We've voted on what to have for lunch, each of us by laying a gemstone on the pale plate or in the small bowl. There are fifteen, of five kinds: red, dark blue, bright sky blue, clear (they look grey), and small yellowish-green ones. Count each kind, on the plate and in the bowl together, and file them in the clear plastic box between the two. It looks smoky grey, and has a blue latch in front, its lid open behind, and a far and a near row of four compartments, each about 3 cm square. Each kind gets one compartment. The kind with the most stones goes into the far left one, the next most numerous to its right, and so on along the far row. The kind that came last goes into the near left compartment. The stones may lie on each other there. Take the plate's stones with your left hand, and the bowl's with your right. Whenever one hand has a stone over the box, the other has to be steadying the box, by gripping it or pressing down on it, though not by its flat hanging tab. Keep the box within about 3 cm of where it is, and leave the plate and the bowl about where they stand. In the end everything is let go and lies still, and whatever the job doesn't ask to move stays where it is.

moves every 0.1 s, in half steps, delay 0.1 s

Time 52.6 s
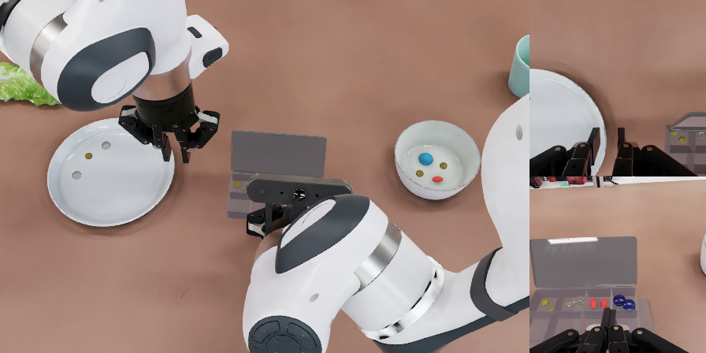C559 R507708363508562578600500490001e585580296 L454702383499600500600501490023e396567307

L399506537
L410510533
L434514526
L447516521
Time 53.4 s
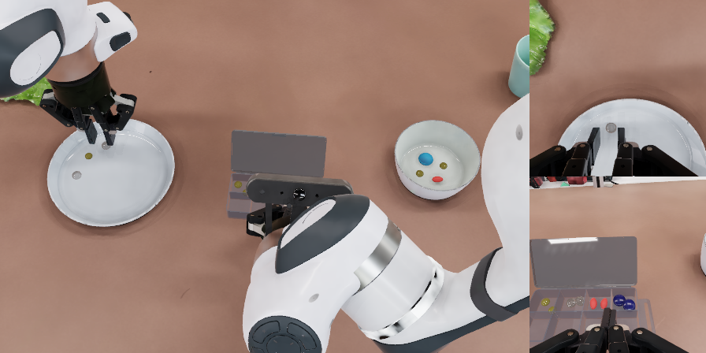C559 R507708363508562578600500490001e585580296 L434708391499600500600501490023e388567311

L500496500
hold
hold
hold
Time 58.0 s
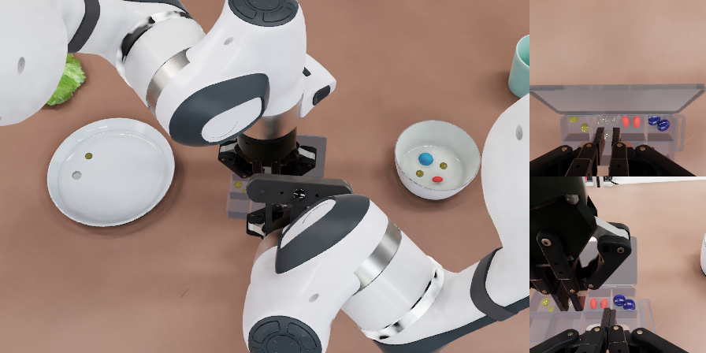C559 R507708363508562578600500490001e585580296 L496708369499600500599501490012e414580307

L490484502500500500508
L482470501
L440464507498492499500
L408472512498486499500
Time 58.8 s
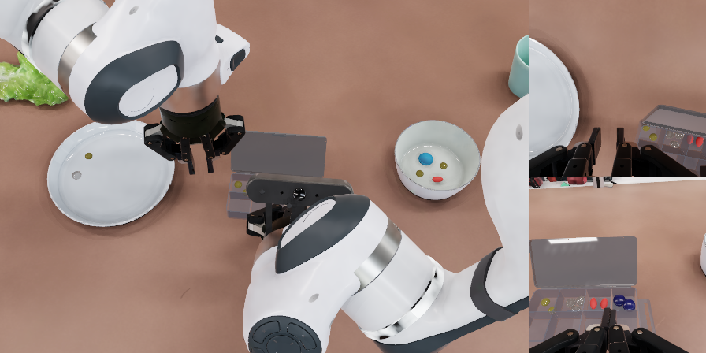C559 R507708363508562578600500490001e585580296 L466702376499600500598501522021e401568304

L379502528500442500500
L379504528500444500500
L393508526501452498500
L403510524501462498500
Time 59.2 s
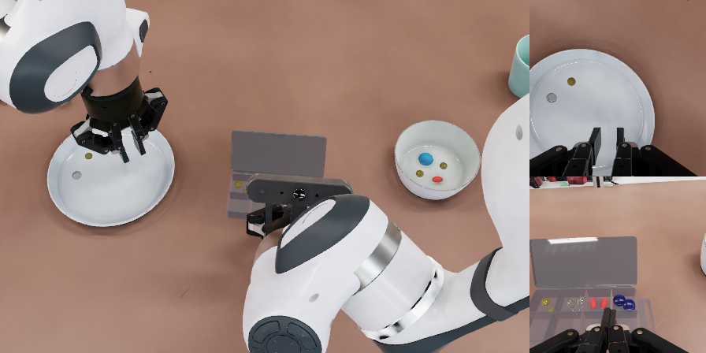C559 R507708363508562578600500490001e585580296 L441703382499600499581501559021e394563304

L429514519501474498500
L444518515501482498500
L468520508500492500500
L483520504
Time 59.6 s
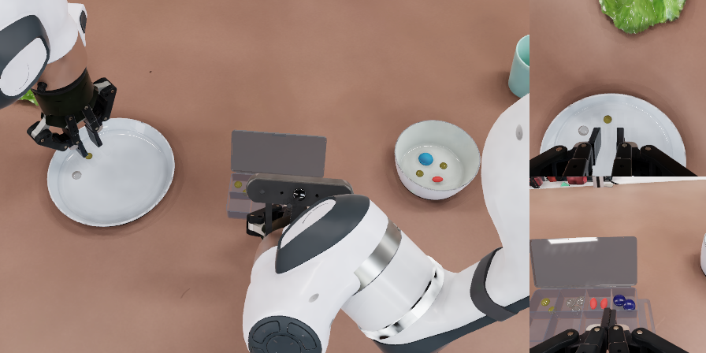C559 R507708363508562578600500490001e585580296 L428706386499600500571501570021e391563305

L499512502
hold
hold
hold
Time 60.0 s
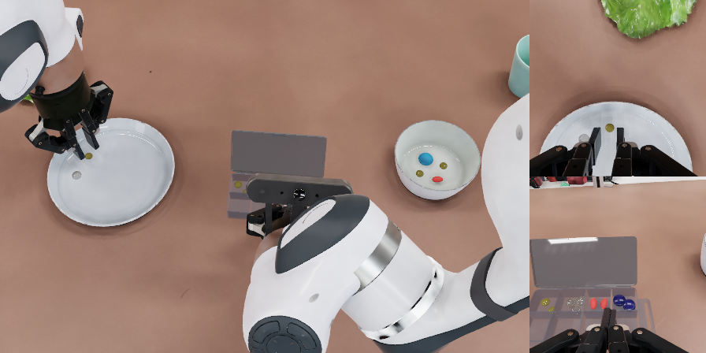C559 R507708363508562578600500490001e585580296 L428707386499600500572501570021e391564306

hold
L498508499
L498516499
L500520500
L502516501
L502512501
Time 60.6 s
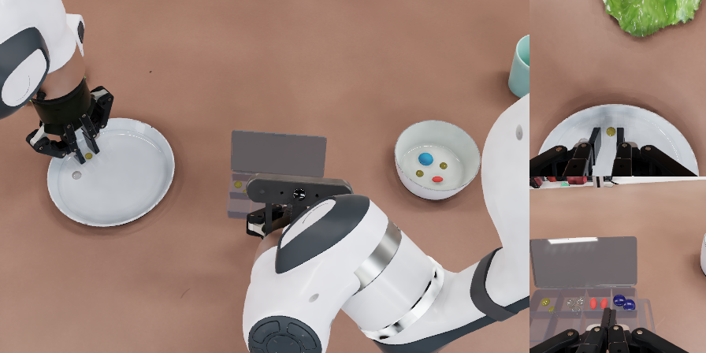C559 R507708363508562578600500490001e585580296 L428711386499600499572501570021e392565307

L502514501
L502514501
L501508503
hold
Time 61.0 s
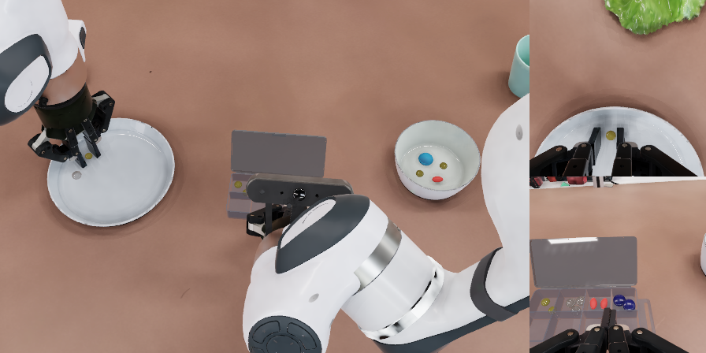C559 R507708363508562578600500490001e585580296 L428712386499600499572501570021e392566308

hold
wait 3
L502502501501500498479
L502502501501500498479
L502502501501500498483
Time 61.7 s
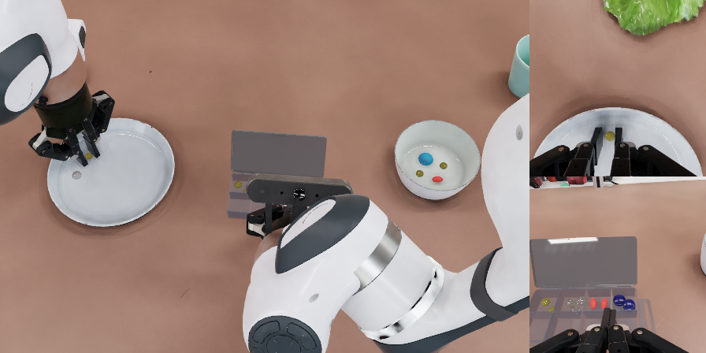C559 R507708363508562578600500490001e585580296 L428713386500600500572500570010e392566308

L501502498500500500491
L508482497500500500491
L513462495500502500491
L552442481500520500491
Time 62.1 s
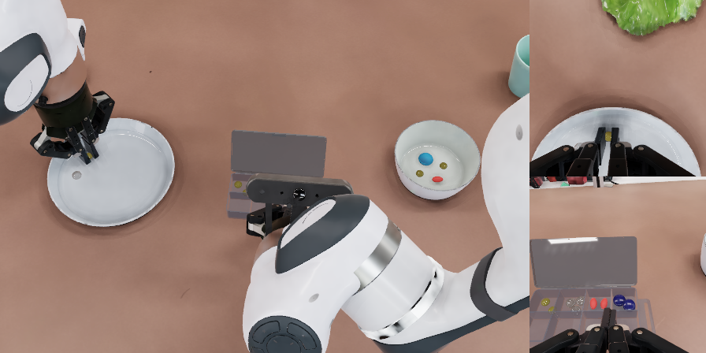C559 R507708363508562578600500490001e585580296 L430710386500600500572500569010e392565307

L583436468497536501491
L616458458499554502491
L621478461499566502491
L625494462499570502491
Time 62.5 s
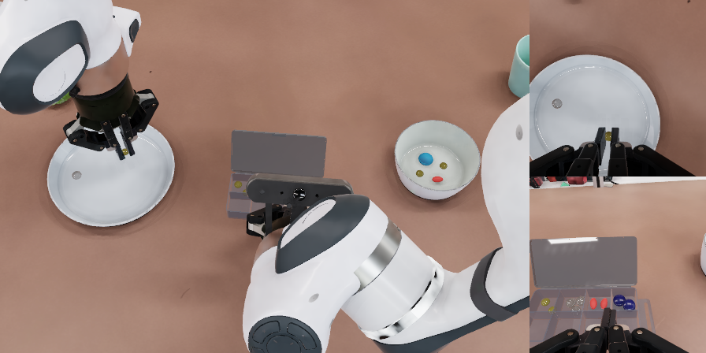C559 R507708363508562578600500490001e585580296 L451701379500600500593500537010e396564303

L624498464499570502491
L617498470499556502491
L606500472499544502491
L579512484499524502491
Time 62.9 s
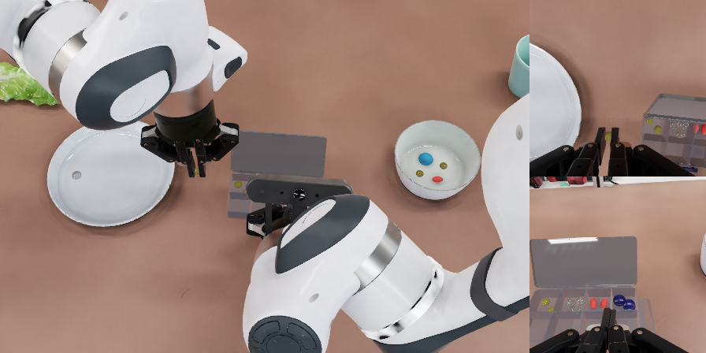C559 R507708363508562578600500490001e585580296 L476702372500600500600500494010e403570305

L561522489500510500491
L528528497
L509522499
L497506503
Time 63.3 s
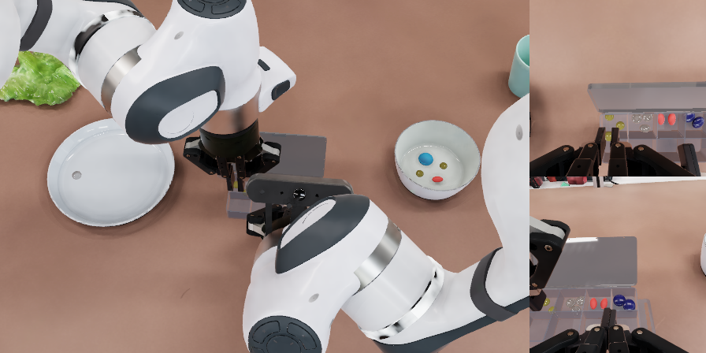C559 R507708363508562578600500490001e585580296 L485708370501600499599499490010e408575307

L497498503
L497498501
hold
hold
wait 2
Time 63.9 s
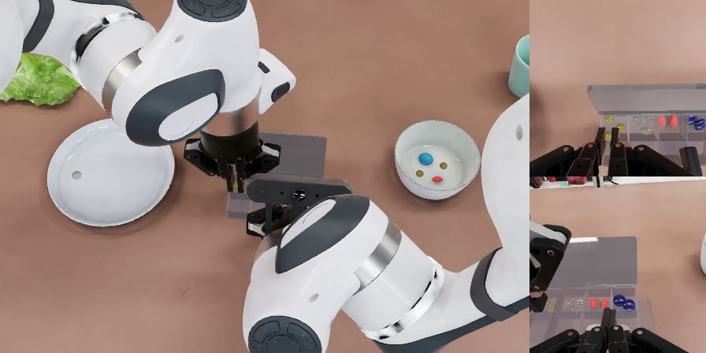C559 R507708363508562578600500490001e585580296 L484708370501600499599499490010e408575307

hold
hold
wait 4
L500498500500498500514
L500498500500500500514
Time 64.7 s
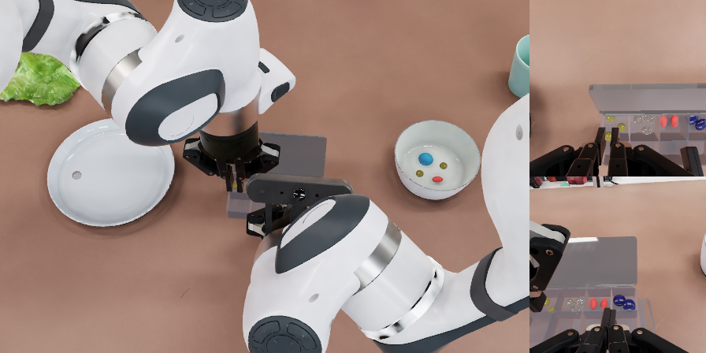C559 R507708363508562578600500490001e585580296 L484708370500600500600500490014e408574306

L493482501500500500514
L488468502
L449464506500514500500
L418474508500530500500
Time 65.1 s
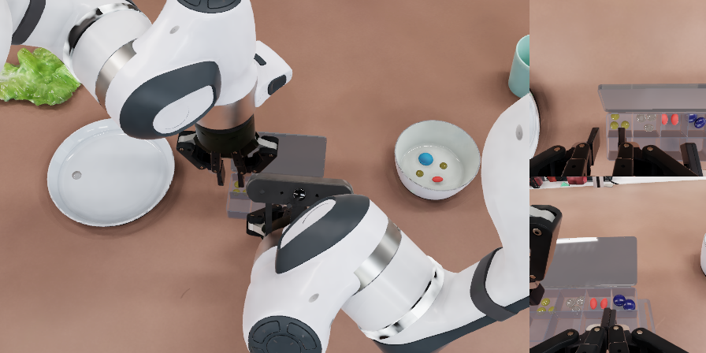C559 R507708363508562578600500490001e585580296 L481702371499600500599501486024e405571306

L390494512498556499500
L390500514499578497500
L398502510499586497500
L404502511501588498500
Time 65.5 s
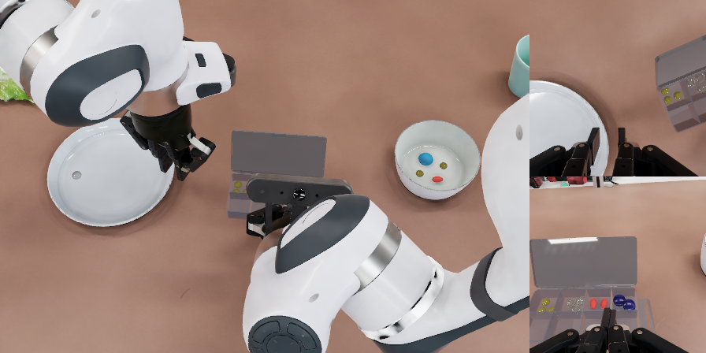C559 R507708363508562578600500490001e585580296 L458702374499600500579501438024e394565305

L407502508500586500500
L409504509498586499500
L408506511499578497500
L410508511499568497500
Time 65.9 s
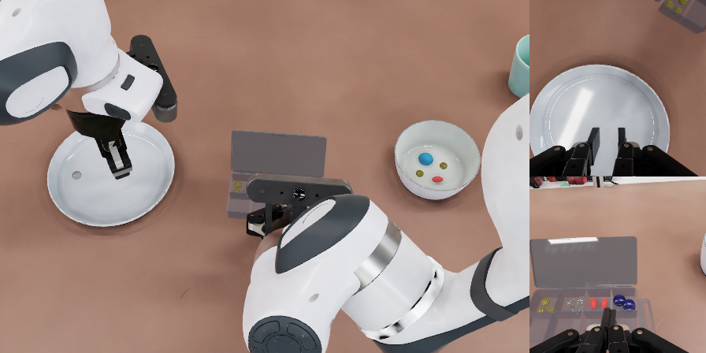C559 R507708363508562578600500490001e585580296 L438703377499600500527500404024e383561305

L427514508501550498500
L443516506501536498500
L468518504501520498500
L484520502499506497500
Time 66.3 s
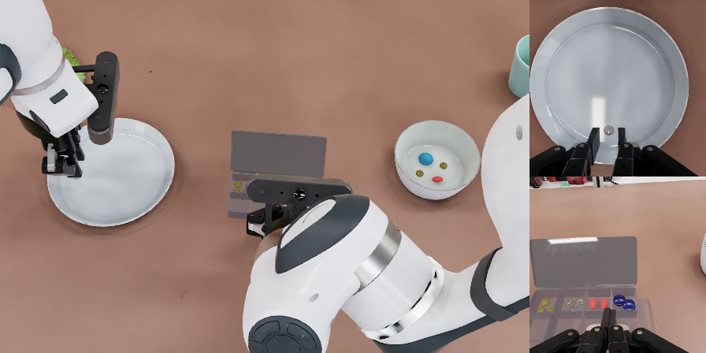C559 R507708363508562578600500490001e585580296 L425706378499600500499500400024e377560306

L500512504
L503504503
L500498504
hold
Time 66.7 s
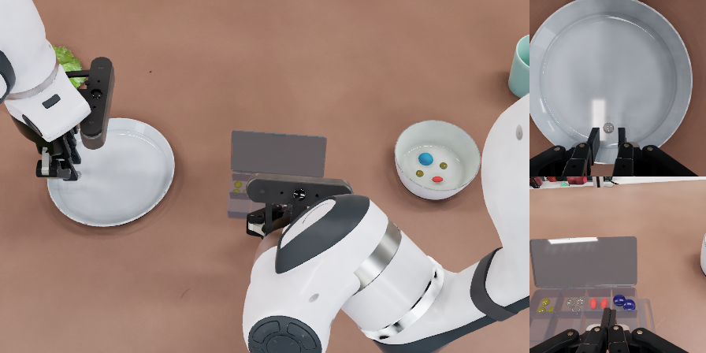C559 R507708363508562578600500490001e585580296 L424707378500600500499500400024e376561308

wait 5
L501508503
L501516503
L501520503
L499518502
L499514502
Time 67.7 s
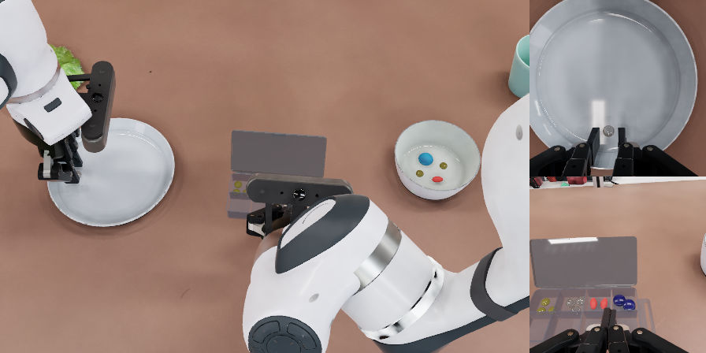C559 R507708363508562578600500490001e585580296 L424711378500600499499499400024e376563310

L501516503
L501514503
L501508503
hold
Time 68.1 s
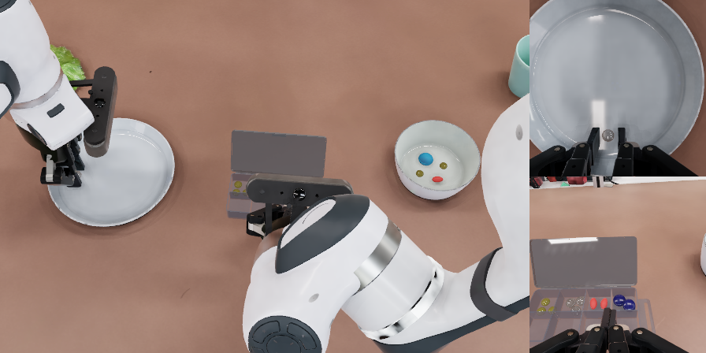C559 R507708363508562578600500490001e585580296 L424712378501600500499500400024e376564311

hold
hold
hold
hold
hold
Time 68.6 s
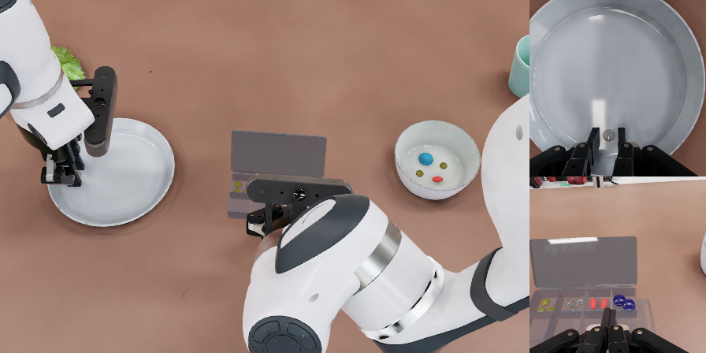C559 R507708363508562578600500490001e585580296 L424712379500600500499500400024e376564311

L500502500500500500476
L500502500500500500476
L501502498500500500480
L499502497499500502488
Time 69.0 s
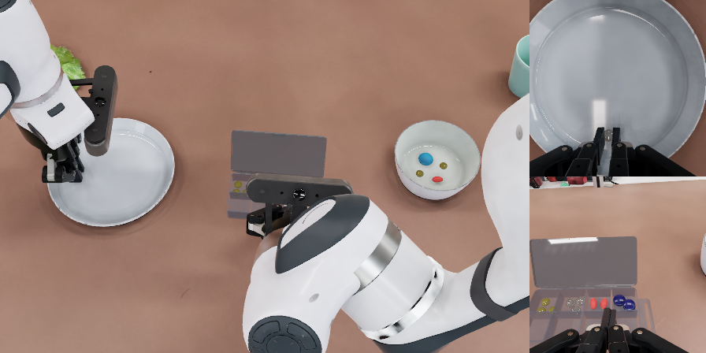C559 R507708363508562578600500490001e585580296 L424712379500600500499500400012e377564310

L506482496499500502488
L513462495499498502488
L553442492500472500490
L587438490500448500490
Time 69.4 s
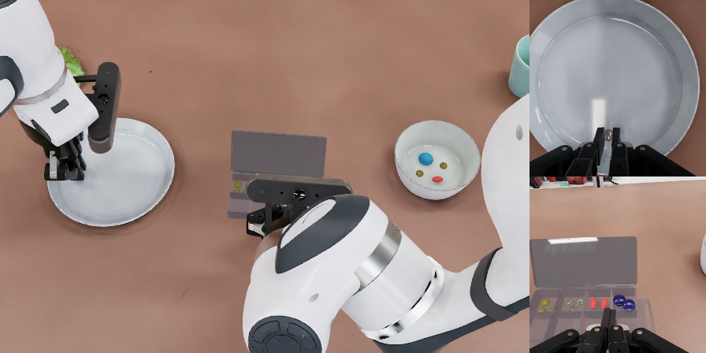C559 R507708363508562578600500490001e585580296 L428707378500600500508500400012e379563308

L620460484500428500490
L624478486500414500490
L615494491500408500490
L612498492500408500490
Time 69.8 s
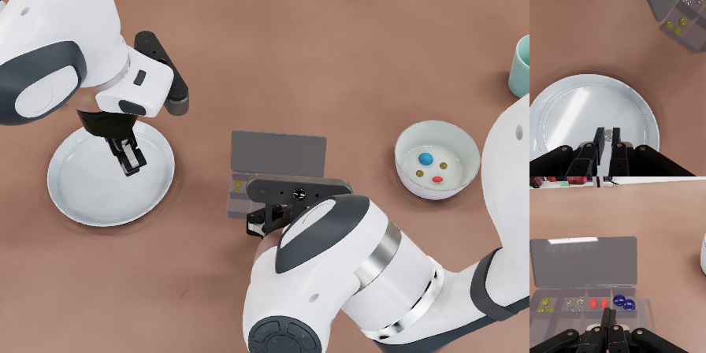C559 R507708363508562578600500490001e585580296 L453701374500600500563500423012e390563305

L618498490499408502490
L624496490499408502490
L621500491500426500490
L614502493500440500490
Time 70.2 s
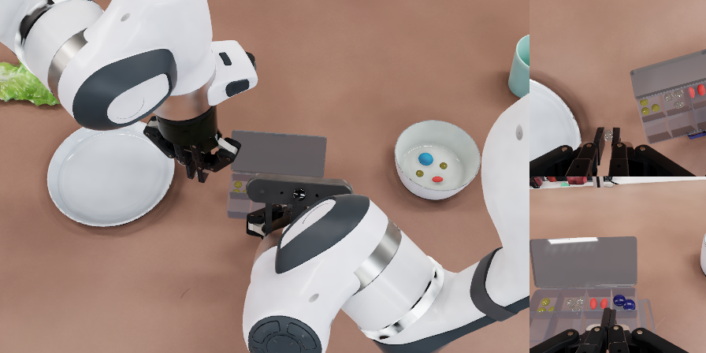C559 R507708363508562578600500490001e585580296 L481702370500600500598500481012e404571306

L585514495500468500490
L568520499500490500490
L534524502
L514522504
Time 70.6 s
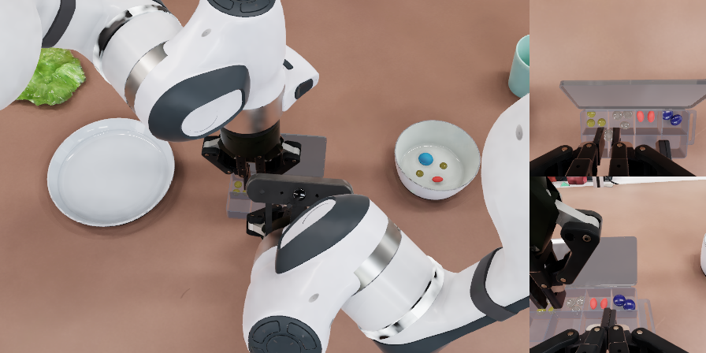C559 R507708363508562578600500490001e585580296 L492707369500600499600500490012e412578306

L502508505
L503498503
L503498503
L501496503
L501496503
L501498503
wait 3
L500498500500502500514
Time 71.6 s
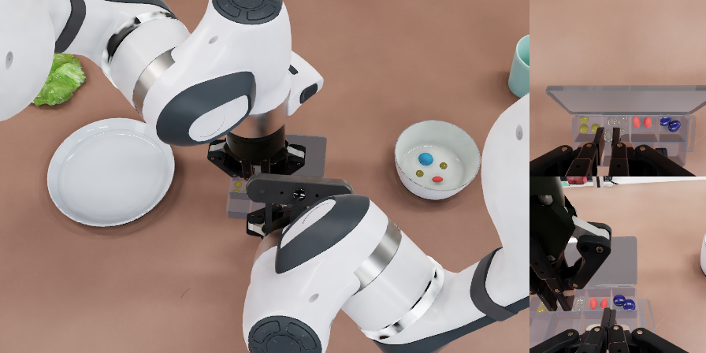C559 R507708363508562578600500490001e585580296 L493708369500600500600500491012e413579307

L500498500500502500509
L500482500500500500509
L498466499
L491450501
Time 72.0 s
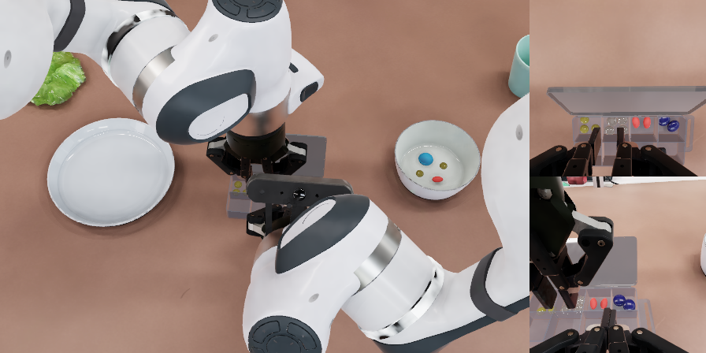C559 R507708363508562578600500490001e585580296 L493705370500600500600500490021e412577306

L486448498
L485466500
L487480499
L494494498
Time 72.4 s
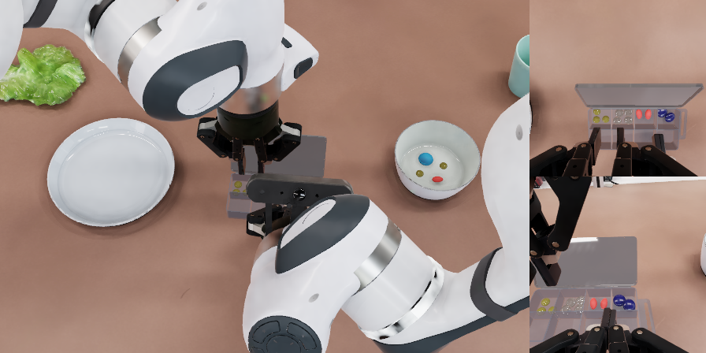C559 R507708363508562578600500490001e585580296 L490697371500600500600500490021e409573304

L499498497
hold
hold
hold
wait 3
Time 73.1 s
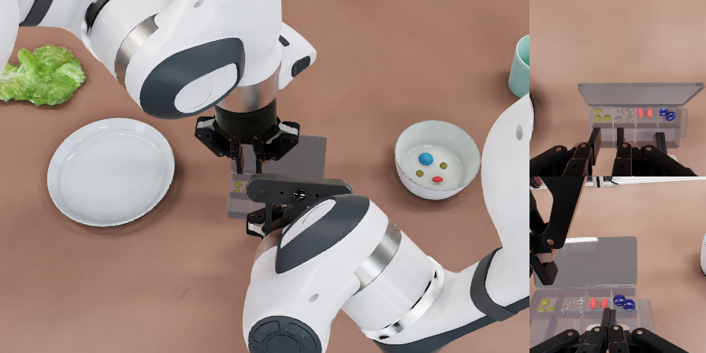C559 R507708363508562578600500490001e585580296 L490697371500600500600500490021e409573304

R500500500500500500518 L499500497500500500494
R500500500500500500518 L498500499500500500494
R500500500500500500516 L500500500500500500495
R500498500500500500506
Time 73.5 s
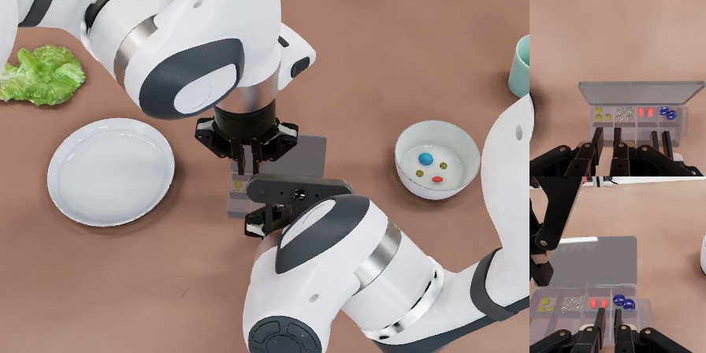C559 R507708363508562578600500490019e585579295 L490697370500600500600500490015e409573304

R503478493
R506458485
R539444486485500500500
R568446494471500503500
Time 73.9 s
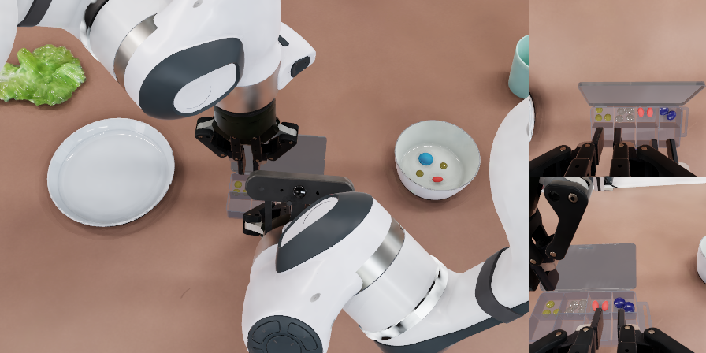C559 R511700361508566574599500490019e591573294 L490697370500600500600500490015e409572303

R584462512459504509500 L507500494509500499500
R580474517460510513500 L512498488516500498500
R565490506462522518500 L516498478529500499500
R559490506466530524500 L514498478536500498500
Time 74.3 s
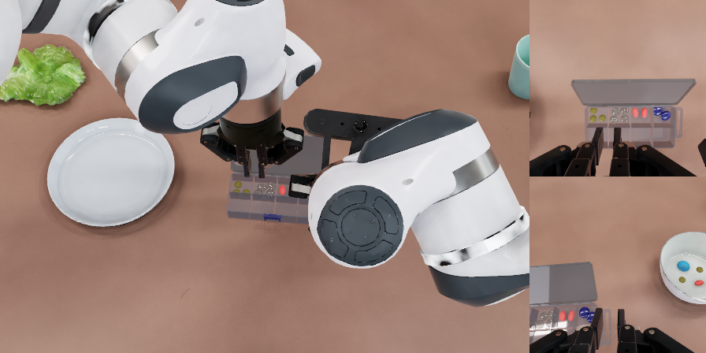C559 R526695364506585553597508477019e605564293 L493696368501599513599500490015e411570299

R558488507466538524500 L514500482541498496500
R557490509466542524500 L512504483541498496500
R553490510466546523500 L510502491540500498500
R551490507467548521500 L513500490540500498500
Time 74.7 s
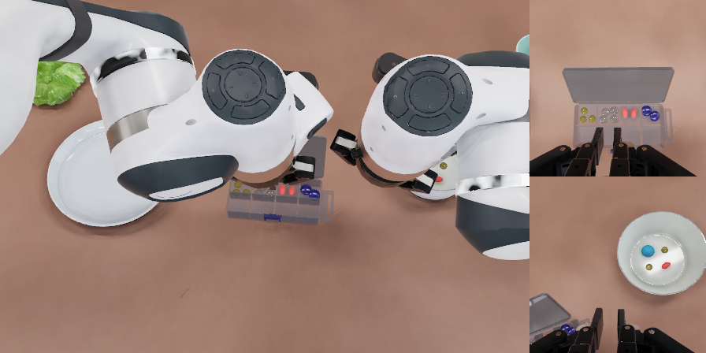C559 R536694367503595532584515448019e614562294 L496697365504593537599500490015e415567289

R559492510467550516500 L515500491541498496500
R560492513468554514500 L515502491541498496500
R557498514471554512500 L515506491541500496500
R556502516473550508500 L517504492541500496500
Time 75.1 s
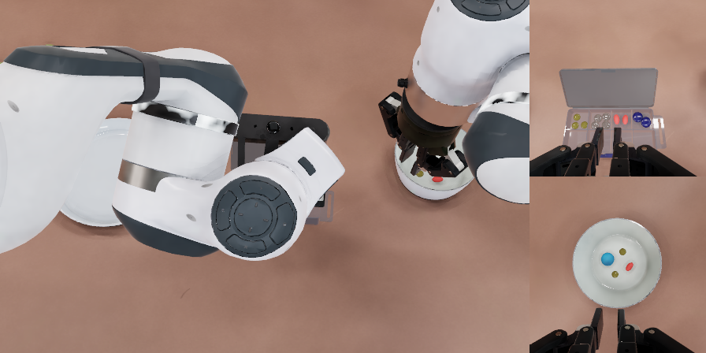C559 R550693371501600507552506415019e622562296 L500698362506577564600501490015e425571275

R555514515481542505500 L518504493542500494500
R551520518488538503500 L521504492542500494500
R534526508496522500500 L519504491535500495500
R514526504500508500500 L519504491530500496500
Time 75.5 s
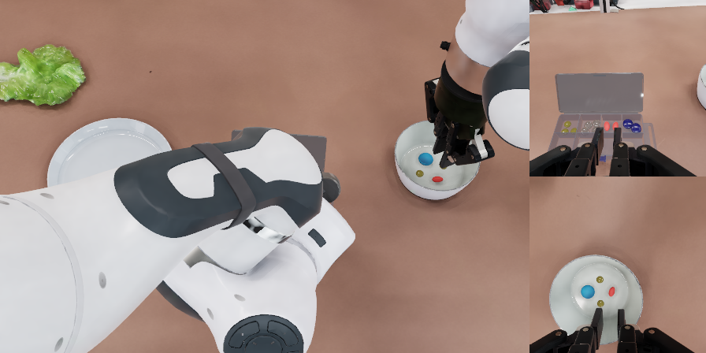C559 R559696374499600499532499405019e625563298 L504699359508559581600501490015e433576264

R500514500 L512500497519500497500
R500506500 L510500498514500497500
L504500502
L503498503
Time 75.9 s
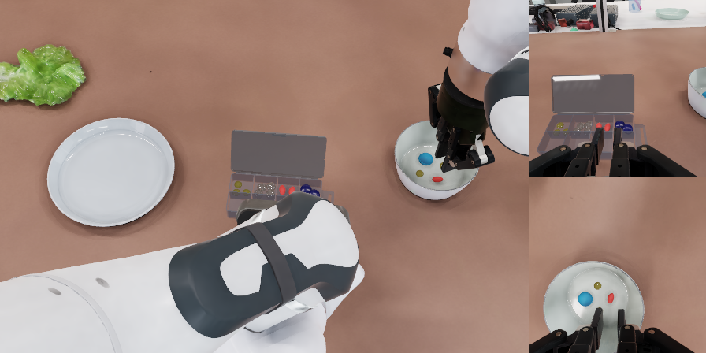C559 R559698373499600500532500405019e625564299 L506700359508550586600501491015e436581258

hold
hold
hold
hold
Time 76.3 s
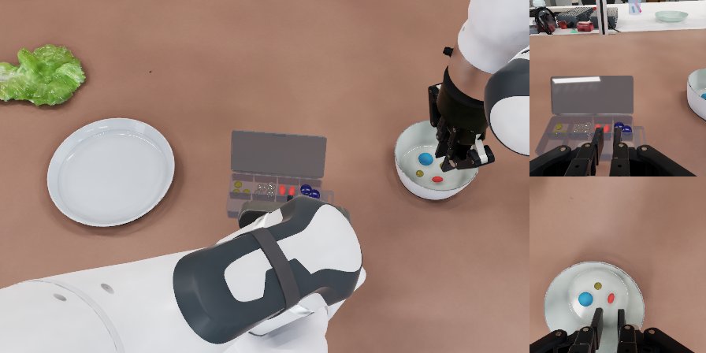C559 R559698373500600500532500405019e625565299 L506699359508550586600500490015e437582258

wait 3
R500522500 L500514511
R499540502 L500526520
R497548503 L503532523
R496528505 L505520513
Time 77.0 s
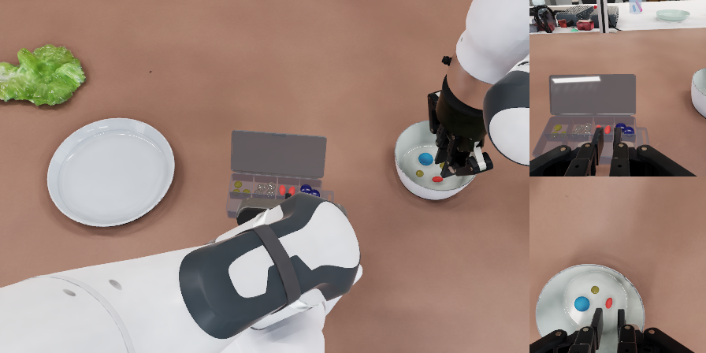C559 R559705373499600500532500405019e624566301 L506704362508550586600500491015e438584259

R498514504 L505510504
R499516502 L503508503
R499524502 L502512505
R498522504 L504512506
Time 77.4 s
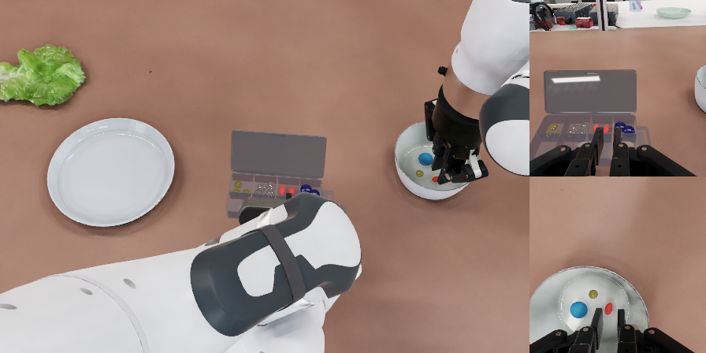C559 R559708373500600500532500405019e624569303 L506705363508550586600500491015e439586260

R498516504 L504510506
R497514503 L502510505
R497516503 L502512505
R497516503 L503510503
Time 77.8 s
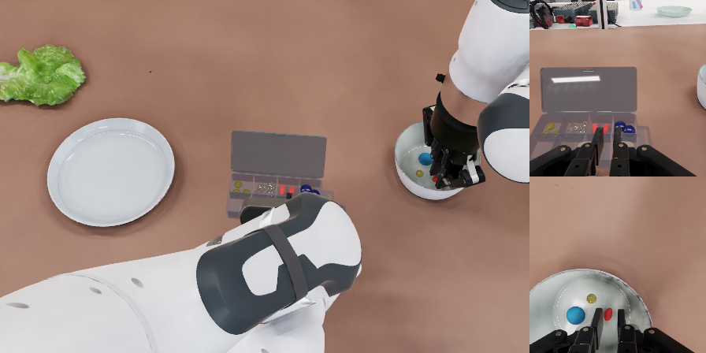C559 R559711374500600500532500405019e623570305 L506707364508550586600500491015e440588261

R499508502 L504506502
hold
hold
hold
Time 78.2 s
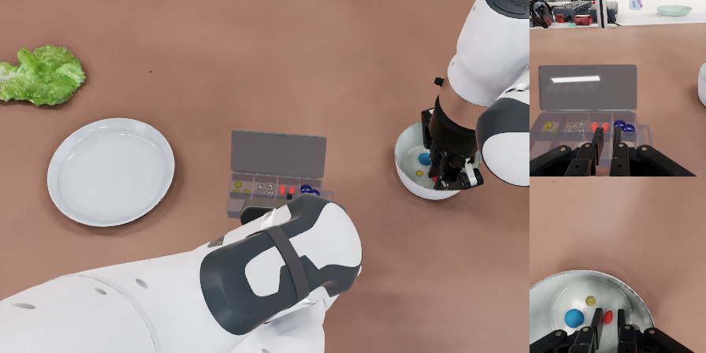C559 R559712374500600500532500405019e623571305 L506708364508550586600500491015e440588261

R497500501500500500480 L502502501500500500485
R497500501500500500480 L502502501500500500485
R499502502500500500483 L500500500500500500489
R500502500498500499490
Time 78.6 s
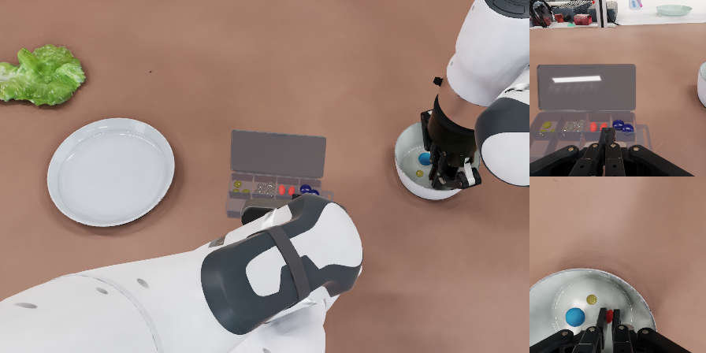C559 R559711374500600500532500405010e623571305 L506708364508550586600500490001e440589261

R500480500498500499490
R500458500500500500490
R493424497499492502490
R491410492497484501490
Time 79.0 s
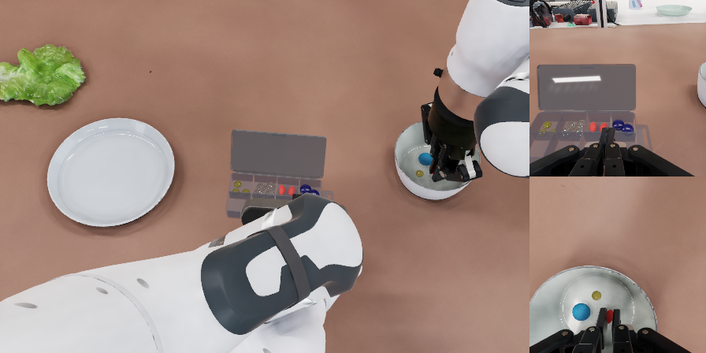C559 R558704375500600501533501406010e623569303 L506708364508550586600500490001e440589261

R456434481490468502490
R425466477488452503490
R391500475482434505490
R383510483482422507490
